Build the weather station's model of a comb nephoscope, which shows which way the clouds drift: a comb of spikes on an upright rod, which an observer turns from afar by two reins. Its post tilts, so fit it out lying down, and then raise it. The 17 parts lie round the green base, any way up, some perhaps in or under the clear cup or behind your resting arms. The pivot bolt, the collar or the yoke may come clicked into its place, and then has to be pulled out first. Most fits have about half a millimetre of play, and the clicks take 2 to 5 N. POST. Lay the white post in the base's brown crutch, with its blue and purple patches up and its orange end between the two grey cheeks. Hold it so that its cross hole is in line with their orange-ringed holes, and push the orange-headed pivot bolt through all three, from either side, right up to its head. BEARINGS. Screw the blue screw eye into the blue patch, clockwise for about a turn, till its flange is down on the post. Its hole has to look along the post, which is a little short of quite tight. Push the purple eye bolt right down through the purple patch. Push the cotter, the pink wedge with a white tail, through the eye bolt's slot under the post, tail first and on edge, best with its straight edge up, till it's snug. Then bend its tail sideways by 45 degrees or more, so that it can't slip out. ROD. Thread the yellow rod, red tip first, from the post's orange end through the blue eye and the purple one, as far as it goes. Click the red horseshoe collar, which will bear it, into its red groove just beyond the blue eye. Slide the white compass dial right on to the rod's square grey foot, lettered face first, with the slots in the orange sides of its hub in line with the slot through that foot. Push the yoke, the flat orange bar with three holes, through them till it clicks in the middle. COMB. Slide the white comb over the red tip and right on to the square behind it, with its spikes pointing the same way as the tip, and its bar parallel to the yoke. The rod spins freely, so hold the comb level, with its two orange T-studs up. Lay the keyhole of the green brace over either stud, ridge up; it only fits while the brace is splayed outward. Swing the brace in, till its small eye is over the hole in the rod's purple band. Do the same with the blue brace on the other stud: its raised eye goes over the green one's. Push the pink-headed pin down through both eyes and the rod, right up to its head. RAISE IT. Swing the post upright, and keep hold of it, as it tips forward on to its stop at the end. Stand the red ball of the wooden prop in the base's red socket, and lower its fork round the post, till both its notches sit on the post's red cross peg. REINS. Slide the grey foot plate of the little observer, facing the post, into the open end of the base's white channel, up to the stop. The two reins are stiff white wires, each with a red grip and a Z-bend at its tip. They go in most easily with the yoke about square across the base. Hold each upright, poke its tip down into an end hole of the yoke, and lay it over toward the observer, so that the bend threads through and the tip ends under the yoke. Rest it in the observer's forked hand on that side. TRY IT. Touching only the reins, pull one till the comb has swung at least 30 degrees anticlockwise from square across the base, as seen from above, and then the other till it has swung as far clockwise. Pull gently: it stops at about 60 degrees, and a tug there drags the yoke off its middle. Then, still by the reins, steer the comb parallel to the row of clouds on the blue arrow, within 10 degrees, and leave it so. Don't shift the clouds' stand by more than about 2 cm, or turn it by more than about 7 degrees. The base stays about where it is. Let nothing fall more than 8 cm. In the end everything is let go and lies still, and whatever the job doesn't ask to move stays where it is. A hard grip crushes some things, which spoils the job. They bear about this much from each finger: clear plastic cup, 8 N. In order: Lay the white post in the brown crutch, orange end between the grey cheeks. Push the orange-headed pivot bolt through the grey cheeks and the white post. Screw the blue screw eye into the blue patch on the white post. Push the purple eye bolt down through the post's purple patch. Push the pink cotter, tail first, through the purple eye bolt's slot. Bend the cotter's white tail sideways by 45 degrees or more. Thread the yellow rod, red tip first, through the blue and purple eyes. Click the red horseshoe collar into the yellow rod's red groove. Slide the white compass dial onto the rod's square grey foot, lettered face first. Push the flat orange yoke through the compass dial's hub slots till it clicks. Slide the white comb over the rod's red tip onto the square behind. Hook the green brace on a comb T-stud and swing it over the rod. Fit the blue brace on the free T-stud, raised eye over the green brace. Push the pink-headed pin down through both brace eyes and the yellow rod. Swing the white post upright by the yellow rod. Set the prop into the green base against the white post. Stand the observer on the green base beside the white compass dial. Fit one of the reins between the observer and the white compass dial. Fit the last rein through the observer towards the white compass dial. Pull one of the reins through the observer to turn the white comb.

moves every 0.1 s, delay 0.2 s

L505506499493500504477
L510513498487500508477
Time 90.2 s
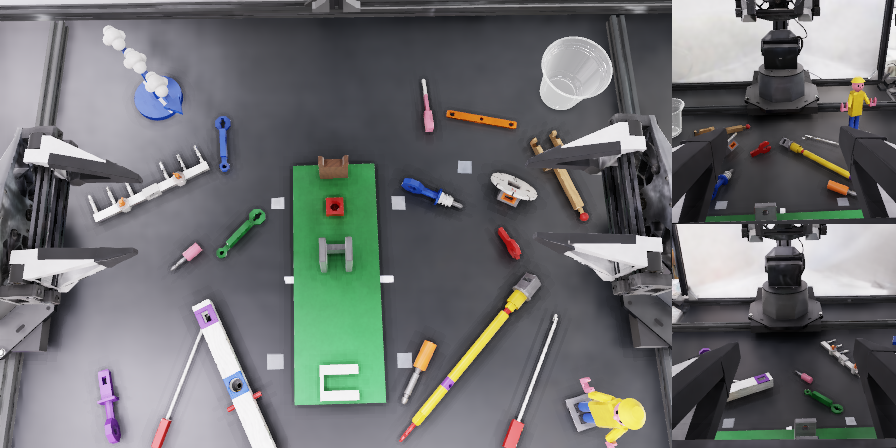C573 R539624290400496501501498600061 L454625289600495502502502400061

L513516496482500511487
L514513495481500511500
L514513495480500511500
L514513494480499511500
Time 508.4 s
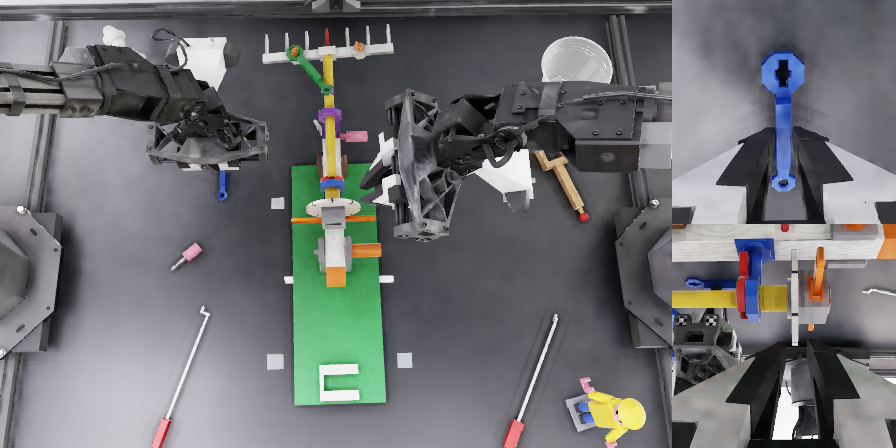C573 R503660307442581499504501400011 L457697327499600502600501499013

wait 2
L500494500
L500489500
L500482500
L503476501
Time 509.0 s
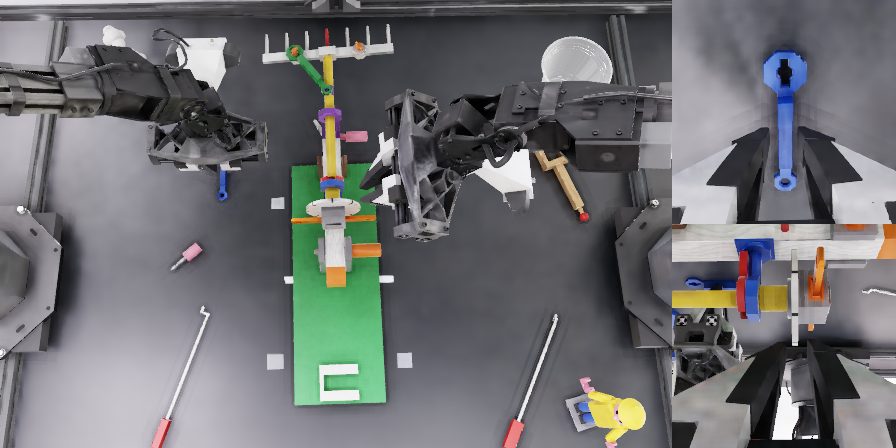C573 R503660307442581499504501400011 L457697327498600502600502499016

L505471502
L505467502
L505475502
L505485502
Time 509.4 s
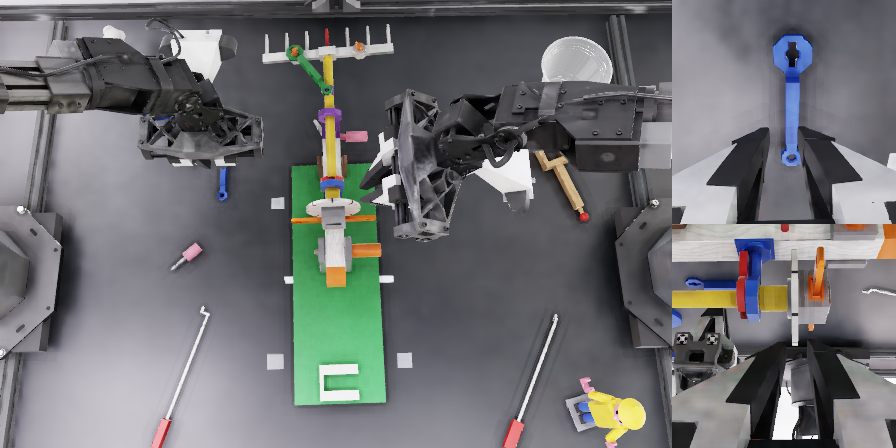C573 R503660307442581499504501400011 L456690327497600501600503499016

L505491502
L505492503
L503494502
L502497501
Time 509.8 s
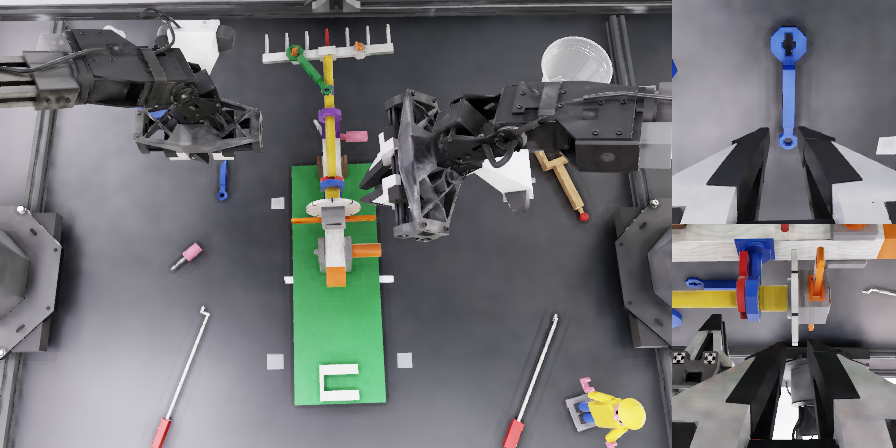C573 R503660307442581499504501400011 L457687327498600501600502499016

L501498501
hold
hold
hold
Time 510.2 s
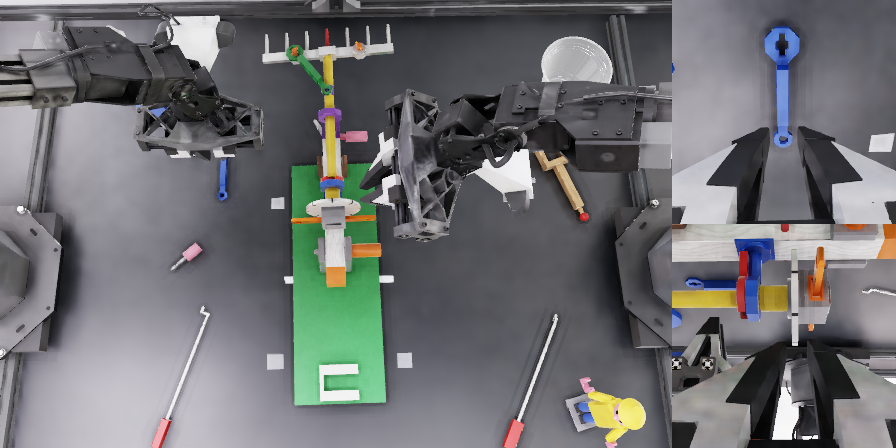C573 R503660307442581499504501400011 L457685327499600502600501499016

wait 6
L500504501499500500506
L500506500499499500506
L500508500
L499508500
L497507500
L497507500
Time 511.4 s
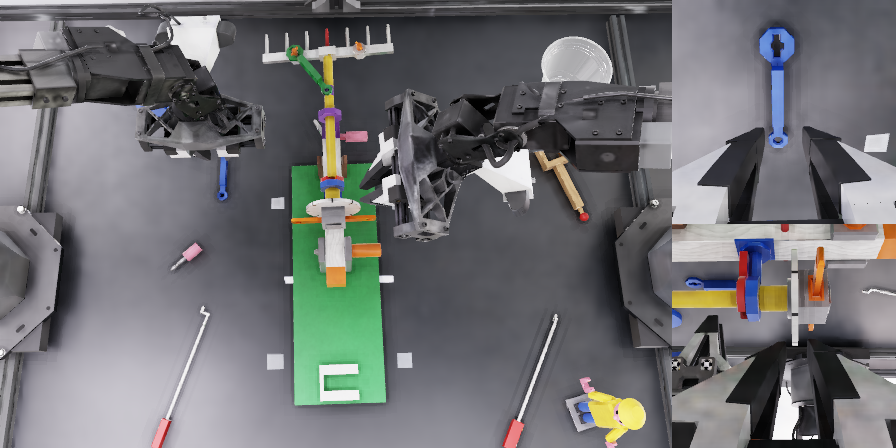C573 R503660307442581499504501400011 L458686327500600502600500499022

L497506499
L497506499
L497506499
L497505499
L497504499
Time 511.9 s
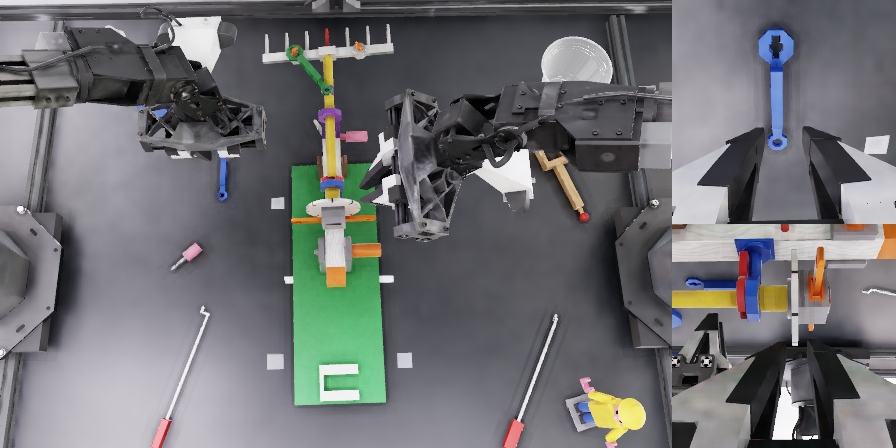C573 R503660307442581499504501400011 L458686327500600502600500499022

L498502500
L498501500
hold
hold
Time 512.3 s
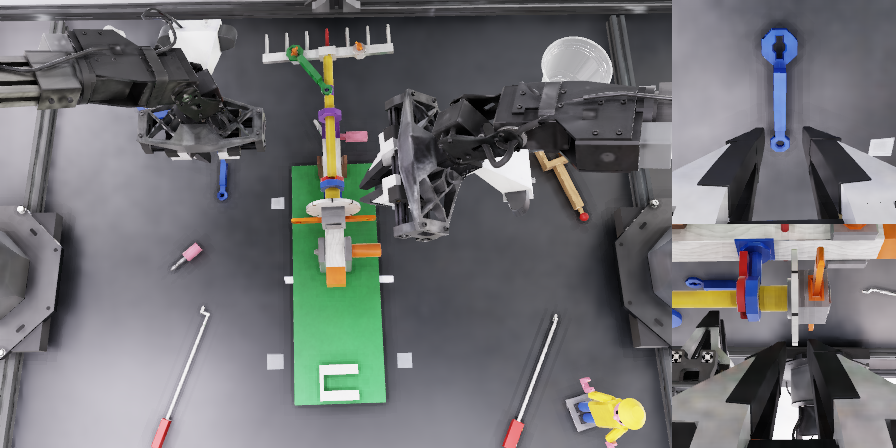C573 R503660307442581499504501400011 L458687327499600501600501500022

hold
hold
L501510501
L500521501
L500526501
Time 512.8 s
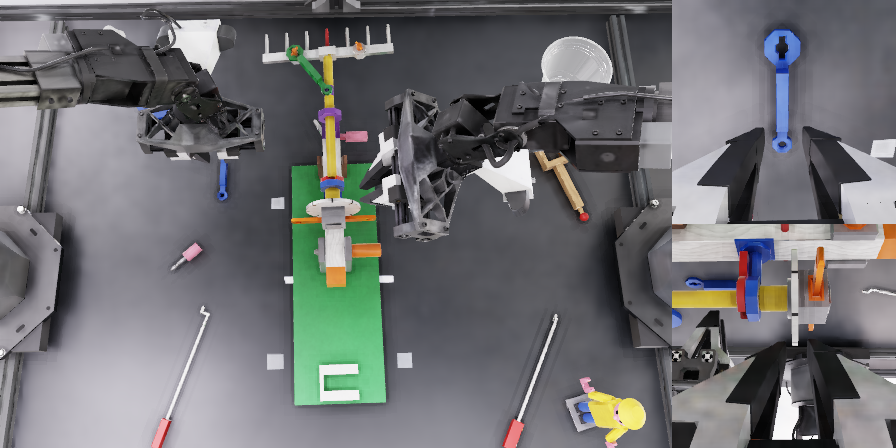C573 R503660307442581499504501400011 L457688327499600501600501500022

L500524500
L500519500
L500515500
L500510500
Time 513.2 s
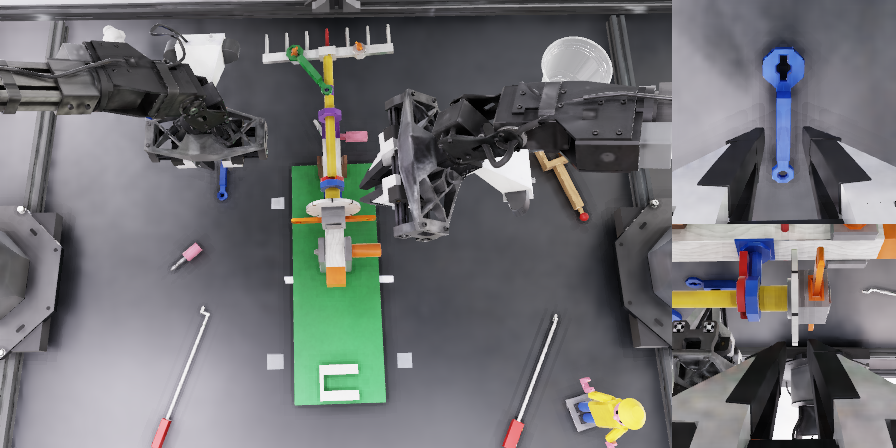C573 R503660307442581499504501400011 L457696327499600501600501500022

L500507499
L500504500
L500502500
hold
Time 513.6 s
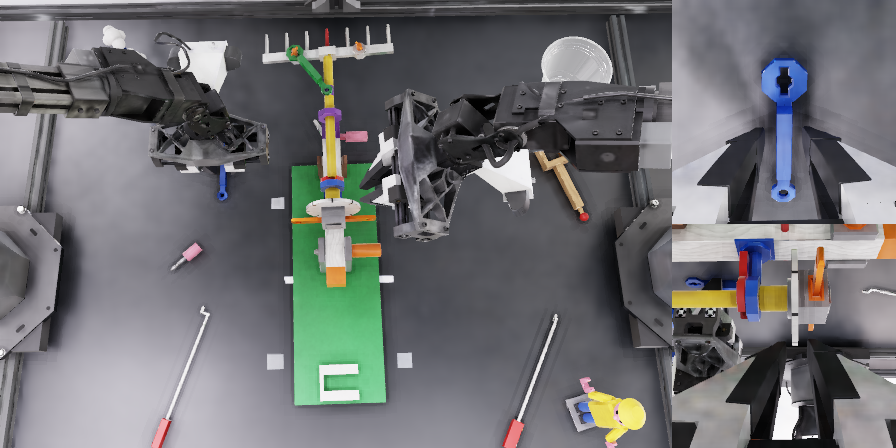C573 R503660307442581499504501400011 L457699327499600501600501500022

hold
L500500500499501500478
L500500500499501500478
L500500500500500500491
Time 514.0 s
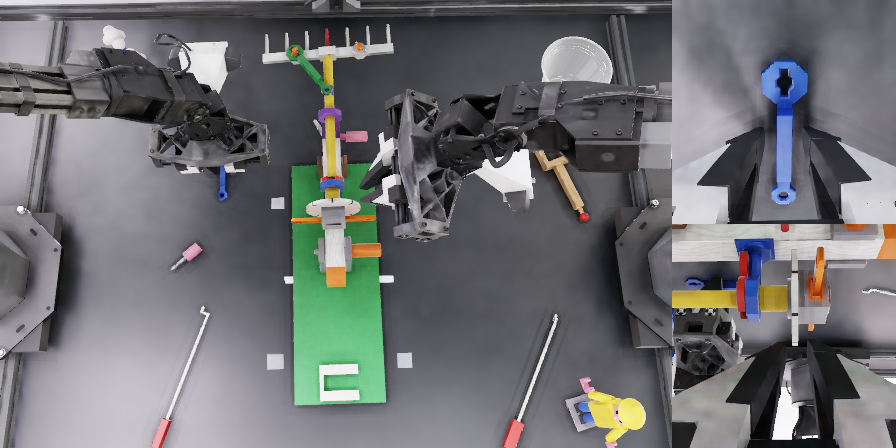C573 R503660307442581499504501400011 L457699327499600501600501500016

L500500500500500500493
L500500500500500500493
L500500500500500500493
L500493500
L500486500
L501479500
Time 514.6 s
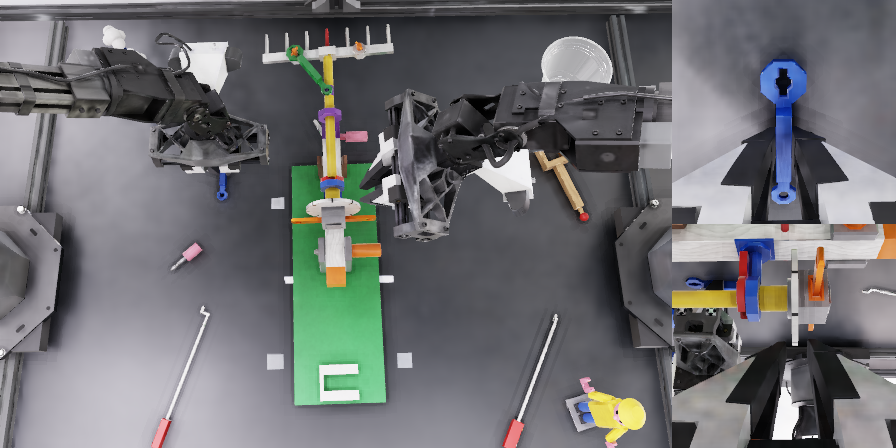C573 R503660307442581499504501400011 L457699327499600500600501500008

L504471502
L505471503
L505472503
L505480503
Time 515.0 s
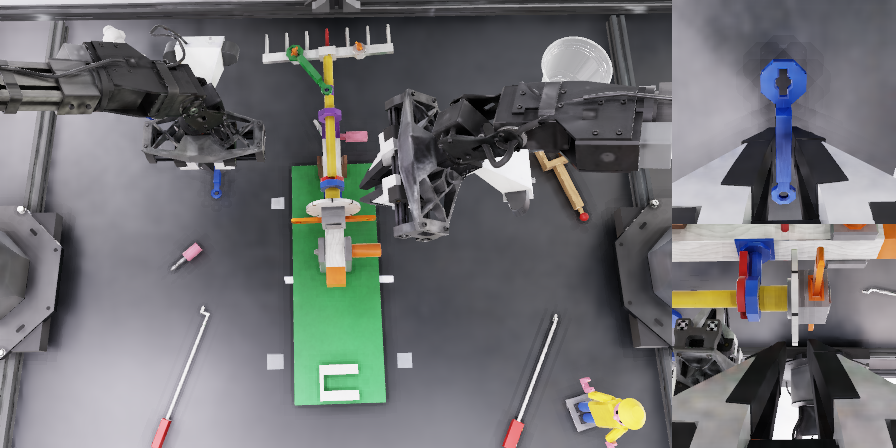C573 R503660307442581499504501400011 L456694327497600499600503499008

L504488502
L504492502
L504492502
L504492502
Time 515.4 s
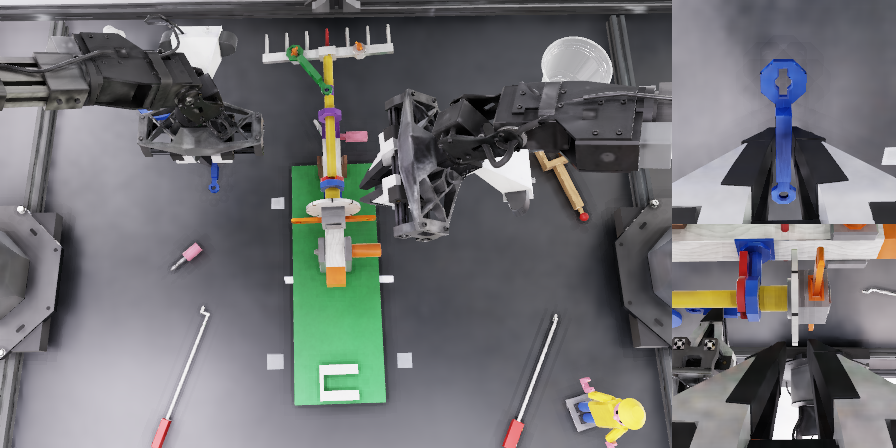C573 R503660307442581499504501400011 L456690327497600499600503499008

L504493502
L504495502
L503497501
L501498501
hold
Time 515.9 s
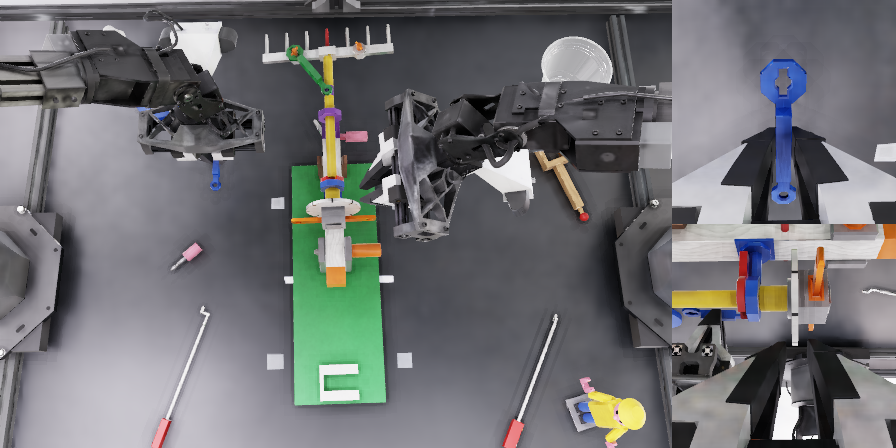C573 R503660307442581499504501400011 L457689327498600500600502499008

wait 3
L500507499
L500513499
L499516498
L497517497
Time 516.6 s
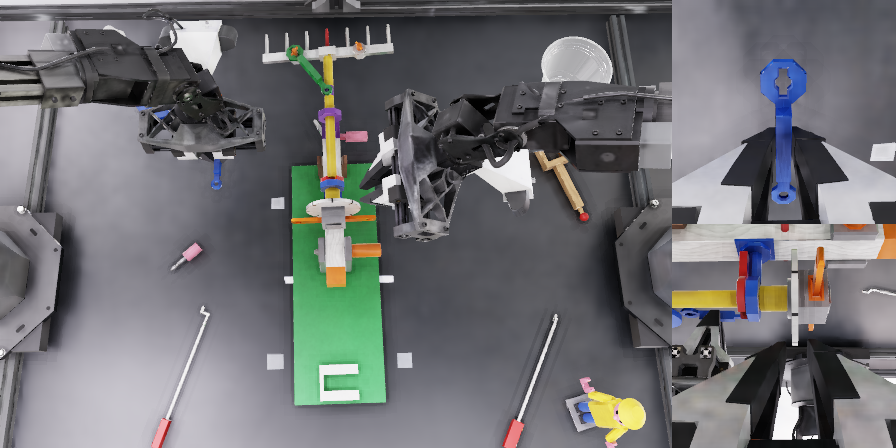C573 R503660307442581499504501400011 L458688328500600501600500500008

L495517496
L495516496
L495516497
L496513496
